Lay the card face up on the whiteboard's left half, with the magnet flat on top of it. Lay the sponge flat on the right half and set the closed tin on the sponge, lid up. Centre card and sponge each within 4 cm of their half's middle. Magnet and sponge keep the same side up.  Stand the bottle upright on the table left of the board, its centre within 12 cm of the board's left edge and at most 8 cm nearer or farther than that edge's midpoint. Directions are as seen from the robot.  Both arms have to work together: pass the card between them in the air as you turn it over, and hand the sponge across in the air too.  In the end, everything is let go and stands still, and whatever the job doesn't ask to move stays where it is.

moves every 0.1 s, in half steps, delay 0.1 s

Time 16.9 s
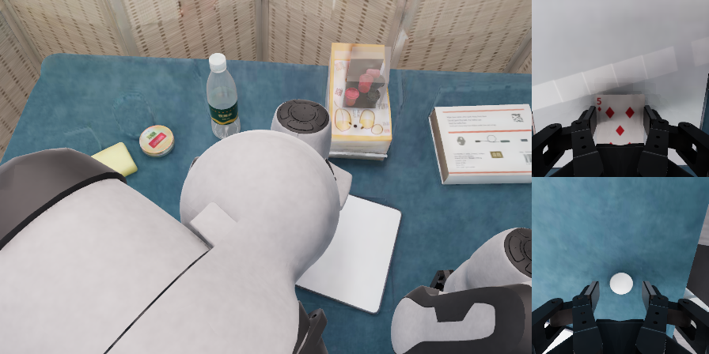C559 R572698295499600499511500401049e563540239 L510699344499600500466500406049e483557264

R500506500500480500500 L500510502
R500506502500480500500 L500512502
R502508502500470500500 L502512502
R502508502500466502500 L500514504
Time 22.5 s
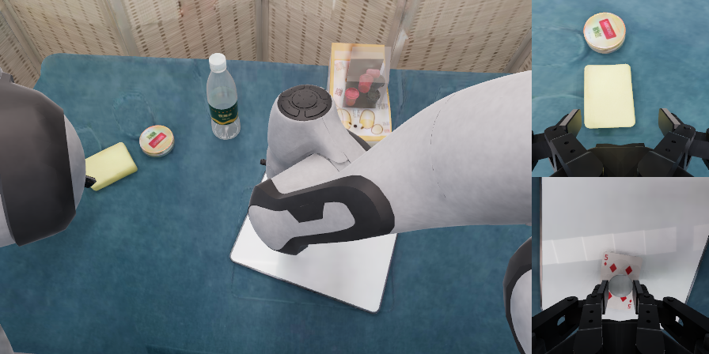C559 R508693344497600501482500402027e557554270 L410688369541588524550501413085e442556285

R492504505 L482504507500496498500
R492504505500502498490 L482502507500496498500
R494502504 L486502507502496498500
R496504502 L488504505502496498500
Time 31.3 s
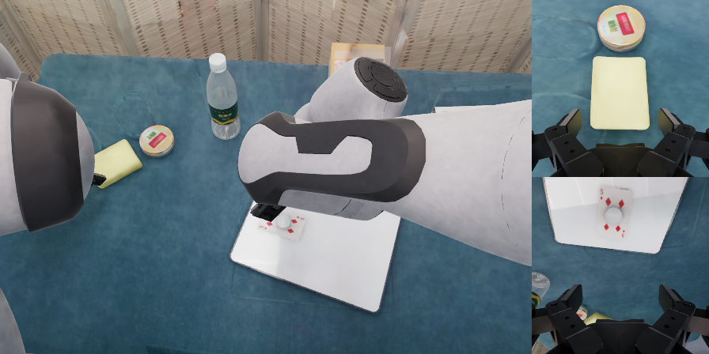C559 R496668344459591508479499402085e562545254 L411696374540587529559500419085e441561291

L505516508
L507518508
L504516506
L504510506
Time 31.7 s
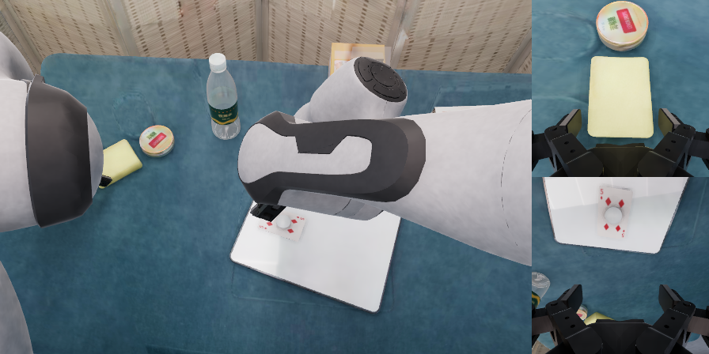C559 R496668344459591508479499402085e562545254 L412700376540587529559500419085e441563293

L504512504
L504514506
L504514506
L500506504
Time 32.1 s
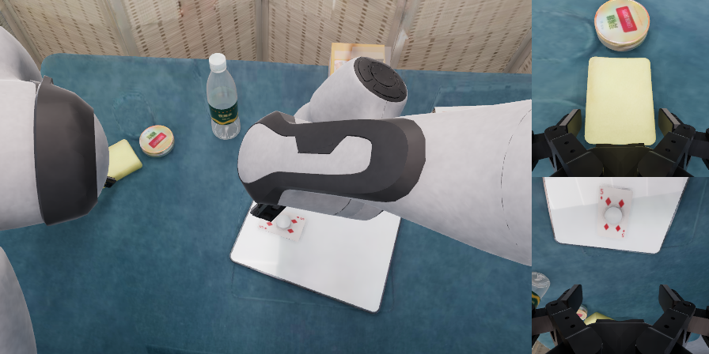C559 R496668344459591508479499402085e562545254 L413702376540587529559500419085e442564294

hold
hold
hold
hold
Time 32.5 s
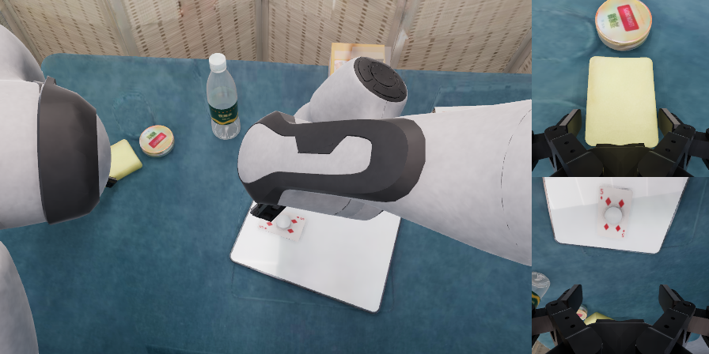C559 R496668344459591508479499402085e562545254 L413703377540587529559500419085e442565295

hold
L500498498500500500460
L500498498500500500460
L500500498500500500460
L500500500500500500460
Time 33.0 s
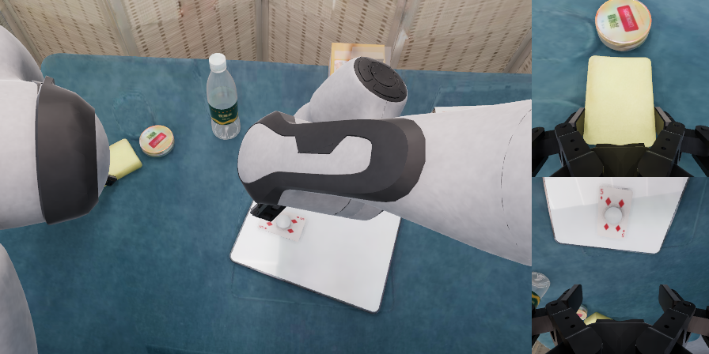C559 R496668344459591508479499402085e562545254 L413702377540587529559500419067e442565295

L500502500500500500460
L500502500500500500460
L500498500500500500460
hold
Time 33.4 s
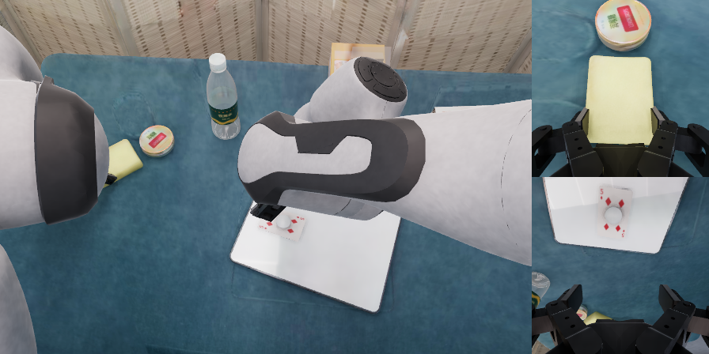C559 R496668344459591508479499402085e562545254 L413702377540587529559500419062e441564294

L500482500
L500468500
L506450496500502500490
L511444491
L527448484500508498490
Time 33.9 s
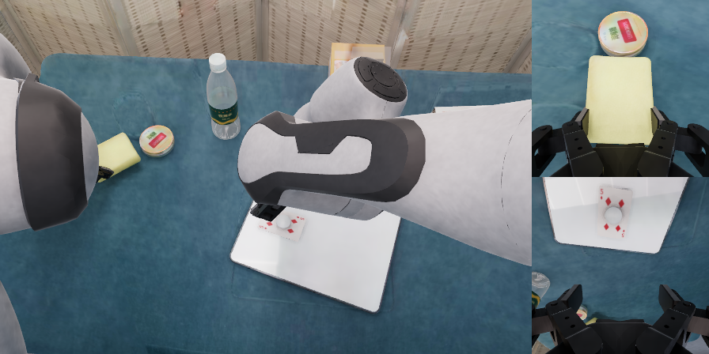C559 R496668344459591508479499402085e562545254 L414695377540587529558501419062e441561290

L535452481500512500490
L548468472498516500490
L556478470498518500490
L562486467498520500490
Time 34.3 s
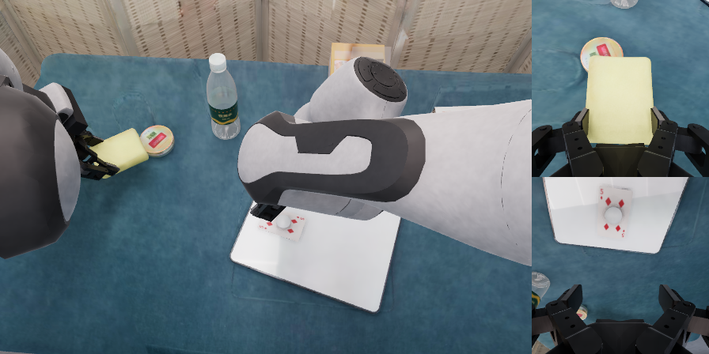C559 R496668344459591508479499402085e562545254 L422687373543587525550501413062e442554283

L560488467500522500490
L560486467500522500490
L560486467500520500490
L560486469500520500490
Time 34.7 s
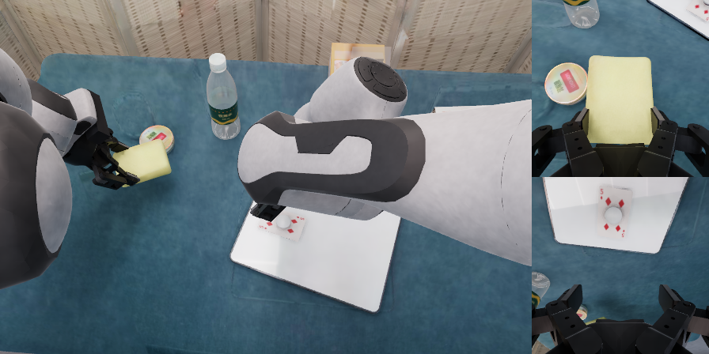C559 R496668344459591508479499402085e562545254 L435684366546587518535500406062e443550277

L560486469500520500490
L560486467498520500490
L560486467498522500490
L560486467500522500490
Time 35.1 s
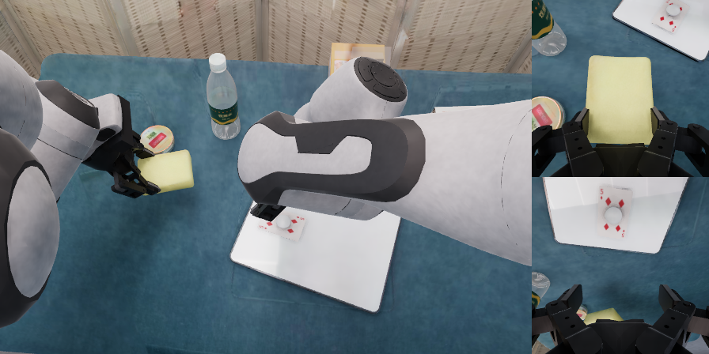C559 R496668344459591508479499402085e562545254 L447682360548587510520500402062e444547271

L560486467500520500490
L560488469500520500490
L560488471500520500490
L562492475498520500490
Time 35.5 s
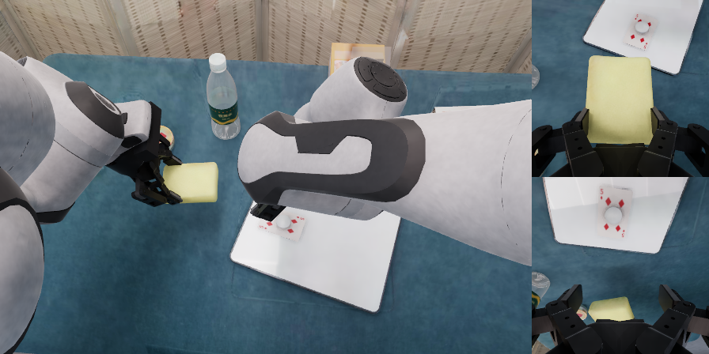C559 R496668344459591508479499402085e562545254 L460679354549587503504501400062e445545267

L560494475498520500490
L537496487498512500490
L531498492500508500490
L529498492500510500490
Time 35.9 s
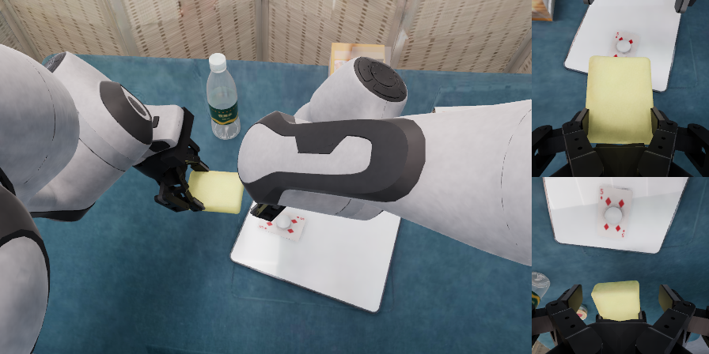C559 R496668344459591508479499402085e562545254 L470678350549587496492500400062e447544265

L539498489500512500490
L528498494498508500490
L516500497498504500490
L514500497498504498490
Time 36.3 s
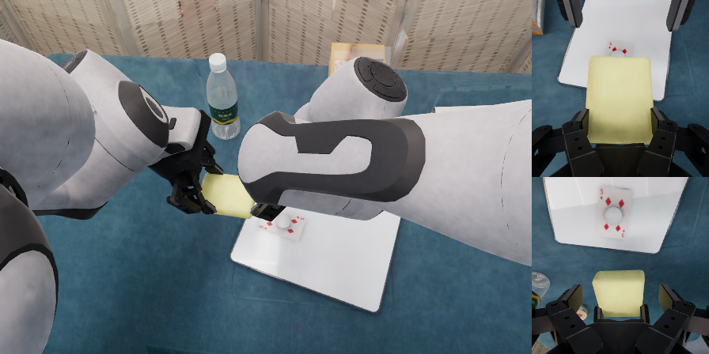C559 R496668344459591508479499402085e562545254 L476678349549587493485500401062e448544265

L518502497500506500490
L516502499
L514502499500504500490
L514502499
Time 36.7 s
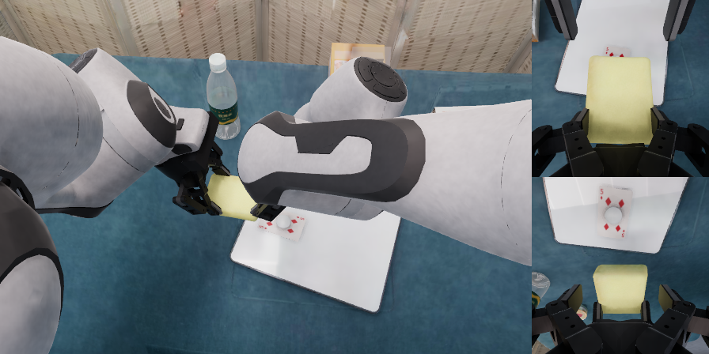C559 R496668344459591508479499402085e562545254 L479678348548587491482500402062e448544265

L516502499498504500490
L510500499
L504500500
hold
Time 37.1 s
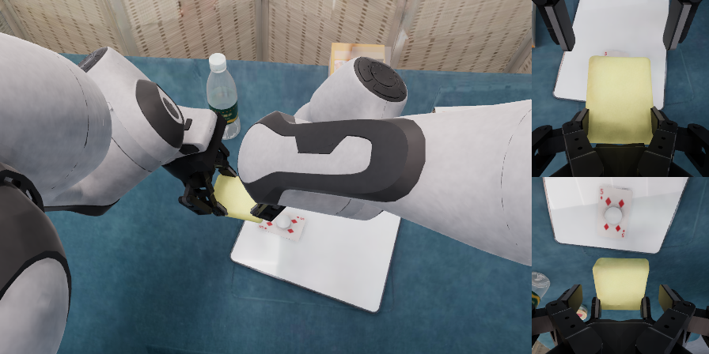C559 R496668344459591508479499402085e562545254 L482678348548587490480500402062e449545265

hold
hold
hold
R490516503
R480528503
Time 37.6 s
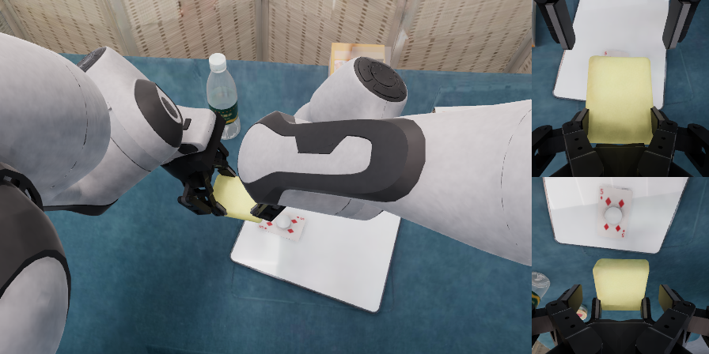C559 R496668344459591508480499402085e562545255 L481678347548587490480500402062e449545265

R478530506
R486524507
R494518506
R490520505
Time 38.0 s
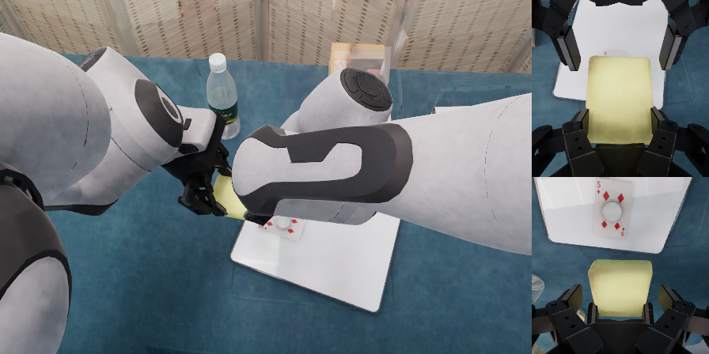C559 R493673344459591508480499402085e563547260 L481678347548587490480500402062e449545265

R490520503
R492514505
R494514504
R492516505
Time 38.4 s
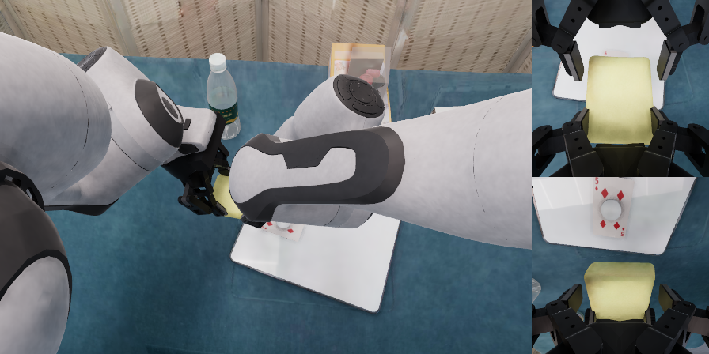C559 R492676345459591508480499402085e563549263 L481678347548587490480500402062e449545265

R494514504
R496508502
hold
hold
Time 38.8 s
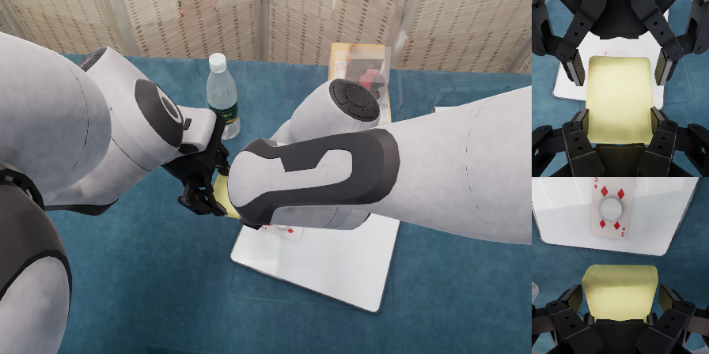C559 R491678345459591508480499402085e563550265 L481678347548587490480500402062e449545265

hold
R498502502502500500460
R498502502502500502460
R498502500500500502460
R500500500500500500460
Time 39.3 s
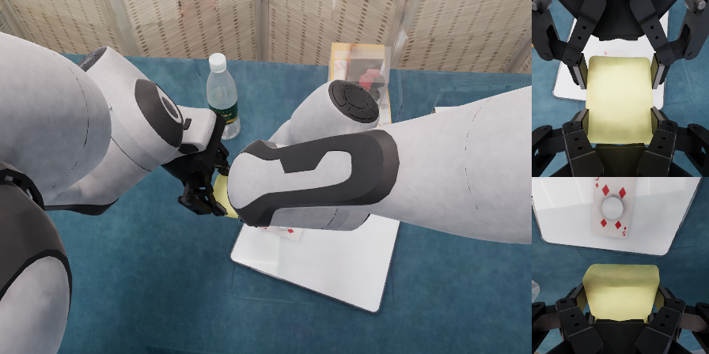C559 R490678345459591508479500402068e563550265 L481678348548587490480500402062e449545265

R502498500500500500460
R502500500500500500460
R502500500500500500460
L502498498500500498523
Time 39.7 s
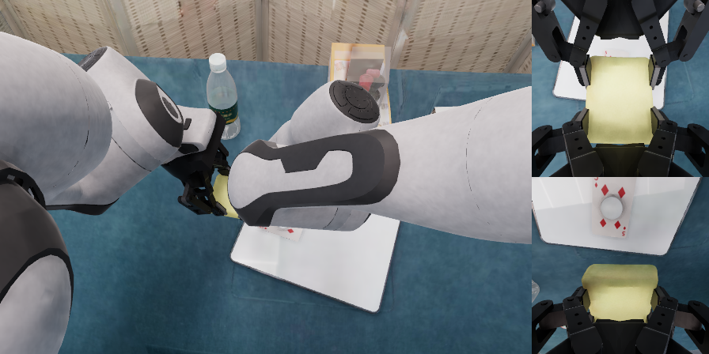C559 R491678345459591508479500402062e563551265 L481678348548587490480500402062e449545265

L500498498500500498523
L500498498500500498523
L498500502502500500516
L492496503502500502507
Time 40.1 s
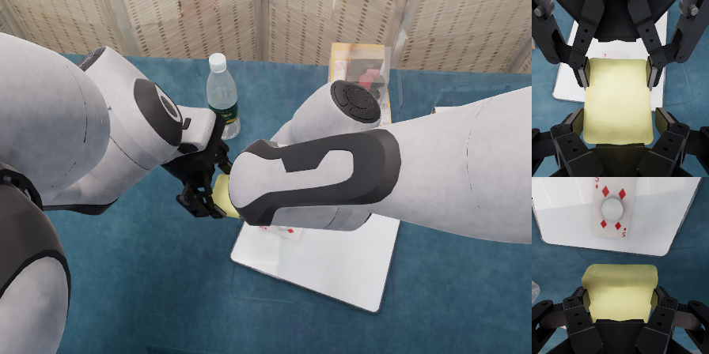C559 R491678345459591508479500402062e563551265 L482678347549587490480500402081e449545265

L490488503
R500500500 L482474505
R504500498 L475466508
R518502495 L463470517
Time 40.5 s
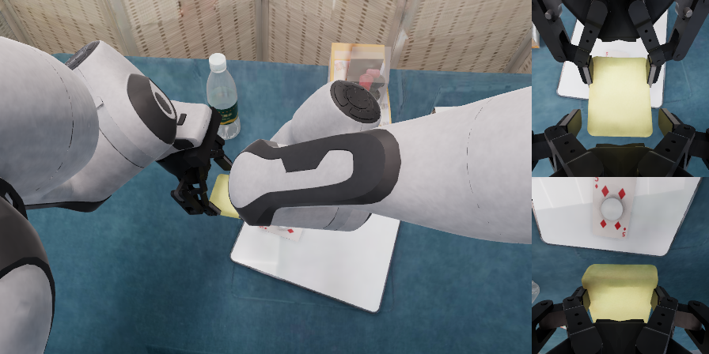C559 R491678345459591508479500402062e564550265 L479674348548587491480501402085e447544263

R529504492500502500490 L458474525498498500500
R547506488 L455492535
R555508486502504500490 L455504541498498500500
R565510483502506500490 L453518548500496500500
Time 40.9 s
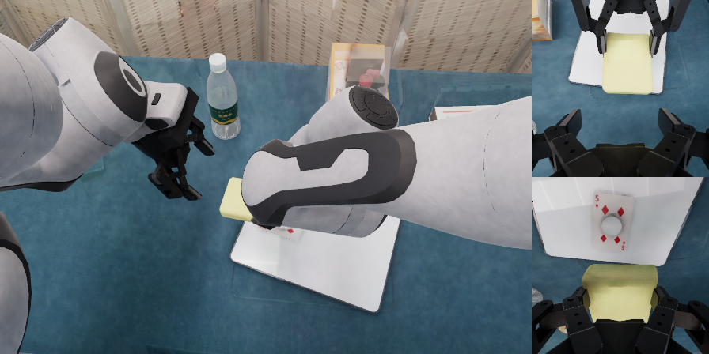C559 R498679344459591509478499402062e566549263 L471670353549587491481500402085e445544264

R567512481 L454520552
R565512481500504500490 L454518552500498500500
R565510483500506500490 L454518552498498500500
R567510483 L456518551500496500500
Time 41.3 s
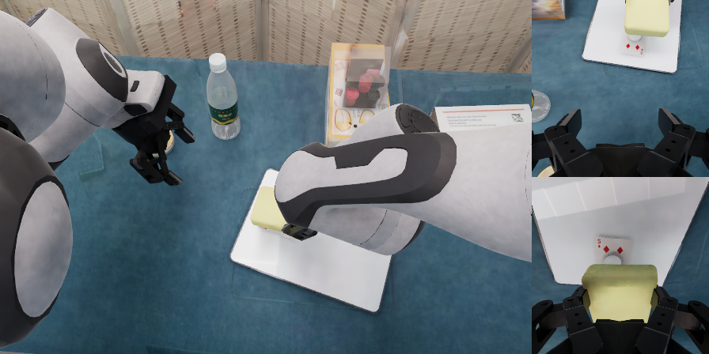C559 R512682340459591511474500403062e570547259 L461674363548587492484500401085e446548273

R567510481500504500490 L454518550
R567510481500506502490 L454518550500496498500
R565510481 L454518552
R565510481500504500490 L452520552500496498500
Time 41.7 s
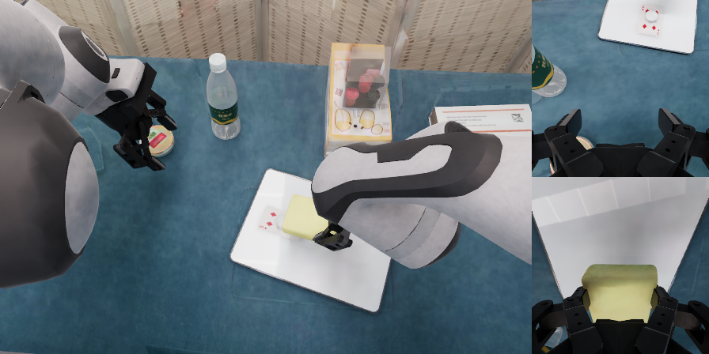C559 R526685336459591512471500404062e573546256 L451677373549587493487500401085e446554282

R565508483500506500490 L454520550
R561512483 L454518550500498500500
R557514484500504500490 L454518552500496500500
R543522487 L456518549
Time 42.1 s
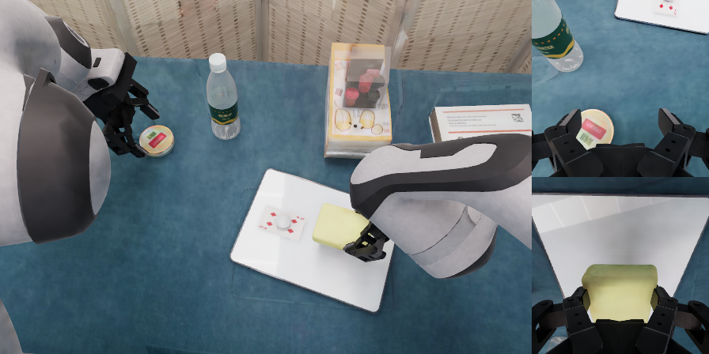C559 R539687333460591514467500405062e576545253 L441681383549587495489500401085e444561291

R529526492 L463518543
R516522497 L476514530500498498500
R508526501 L486516525
R504528502 L490520521
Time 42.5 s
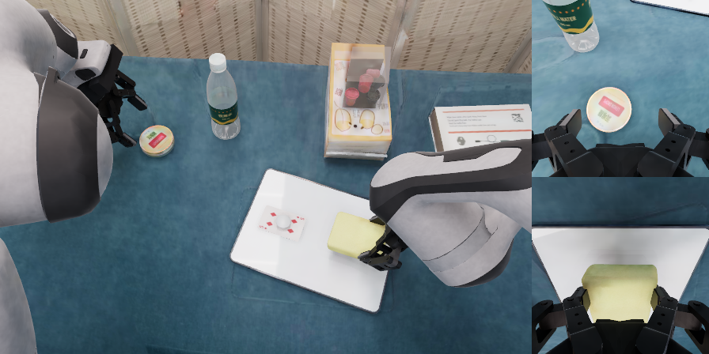C559 R545692331460591514466500406062e581547255 L434684390549587496491500400085e441567297

R500530502 L490520523500498500500
R502518502 L493512515
R502512504 L499510508
R498512504 L500510506
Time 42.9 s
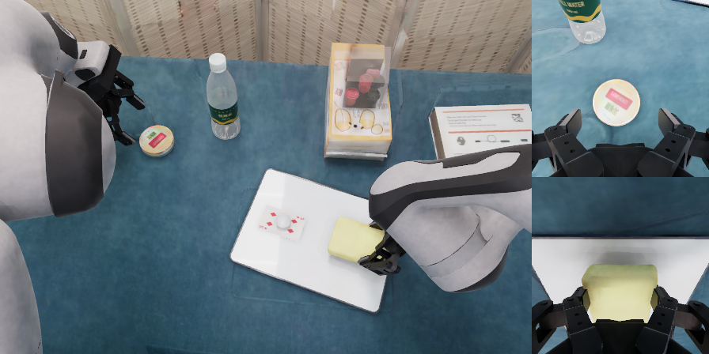C559 R546696331460591514466500406062e585550259 L432687393549587496492500400085e440571300

R498518504 L501516508
R500518504 L499516510
R502510502 L499510508
R500508502 L502508504500498500500
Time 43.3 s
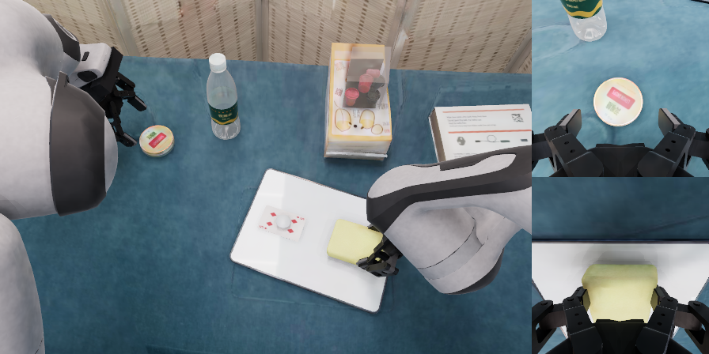C559 R546699331460591514466500406062e586552261 L432689394549587496492500400085e440572301

R498508504 L504510502
R498508504 L504510502
R500506504 L502508502
L500504502
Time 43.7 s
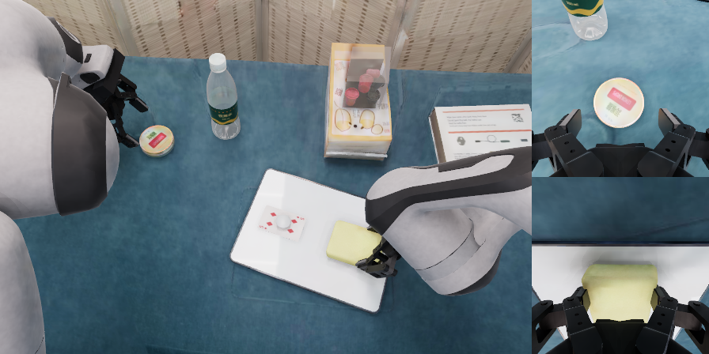C559 R545700331460591514466500406062e587553263 L433690394550587496493500400085e440573301

hold
hold
hold
hold
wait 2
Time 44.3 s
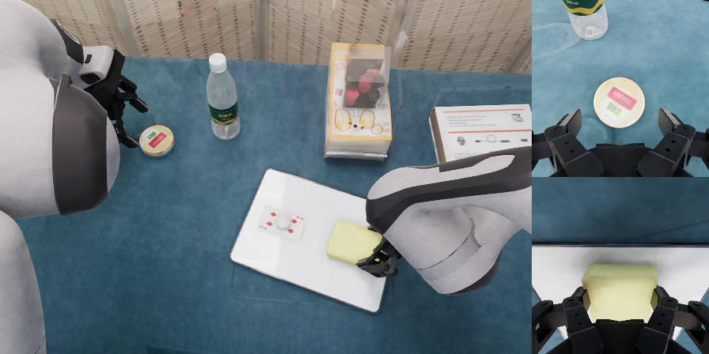C559 R546701331460591514467500406062e587553263 L433691394549587497493500400085e440573301

hold
R500498500500502500523 L512522501
R500498500500502500523 L522544500
R500498498500500500523 L520540501
R506484496500500500516 L514528499
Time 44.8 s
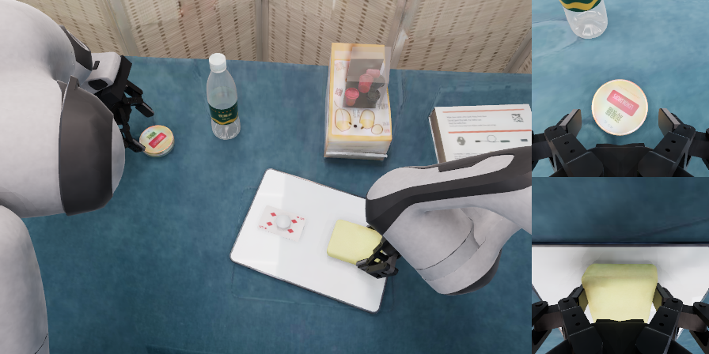C559 R546700331460591514466500406073e587553262 L436696394550587496493500400085e441575302

R514470493500500500507 L510510499
R514472493 L510512499
R510476493 L508516499
R504482496 L504510500
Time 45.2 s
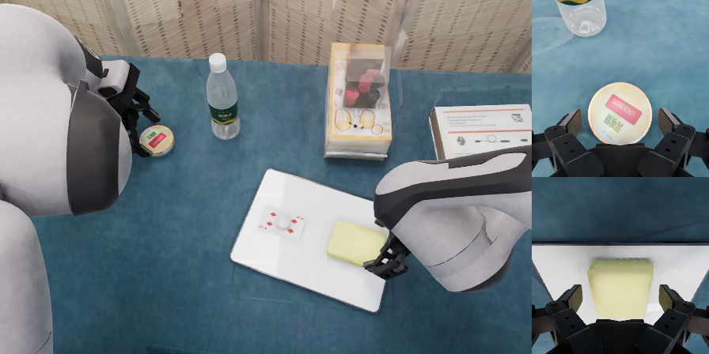C559 R548696331460591514466500406085e585549258 L438700394550587496493500400085e442577304

R510480495 L504506500
R508482493 L506506500
R506486494 L506508500
R506486496 L504508500
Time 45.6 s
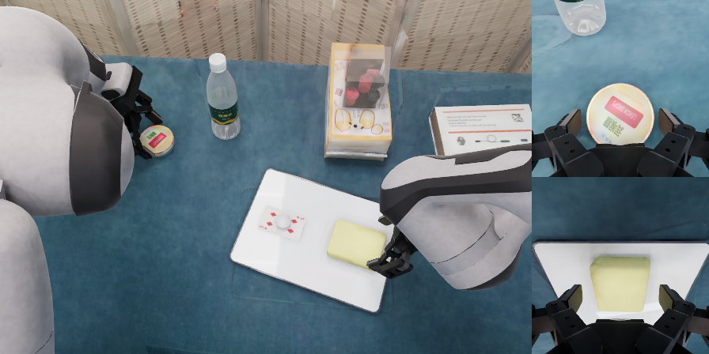C559 R549693330460591514466500406085e582547255 L439701394550587497493500400085e442578304

R506484498 L504508500
R506486496 L502506500
R504492496
R502498496
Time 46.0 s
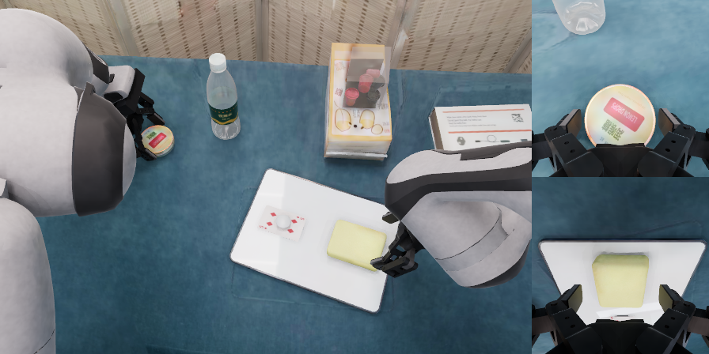C559 R550690330460591514466500406085e580545252 L440703394550587497493500400085e442578304

hold
hold
hold
L500498500500500500460
R502498500 L500498500500500500460
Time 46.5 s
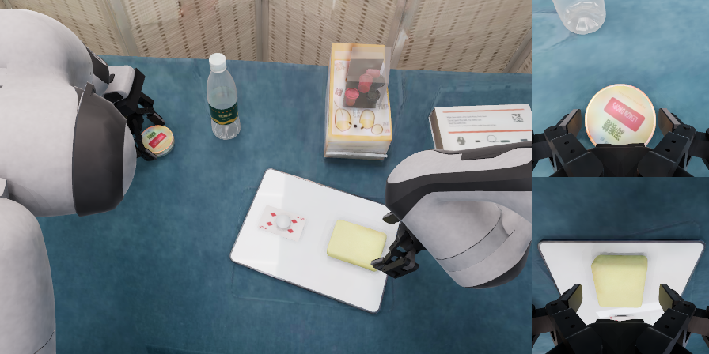C559 R550690330460591514466500406085e579545251 L440703394550587497493500400083e442578304

R504494500 L500500500500500500460
R506490500 L500500498500500500460
R510486501 L502500498500500500460
R510486501 L502498498500500500460
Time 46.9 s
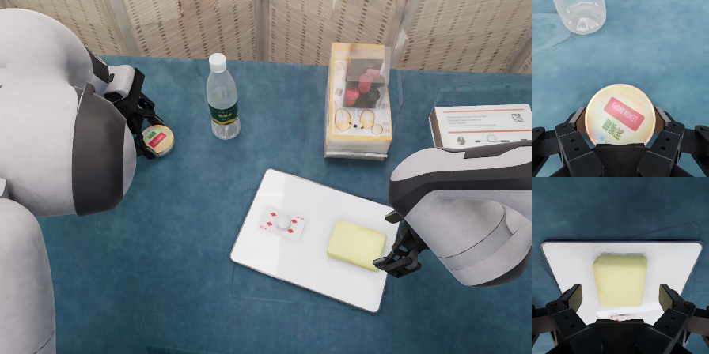C559 R551689330460591514466500406085e578544250 L440703394550587497493500400071e442578304

R514482501 L502484498
R514480501 L500470500
R516476503 L504454494
R516476503 L507450485
